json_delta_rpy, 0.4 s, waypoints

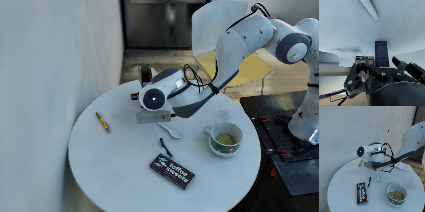R 714 -164 62, -5 -77 -64, 100 -7 0, 88. Camera 847 787 922, -14 -71 -69, -98 18 1

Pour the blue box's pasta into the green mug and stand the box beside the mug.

{"arm": {"grip": 0.50}}
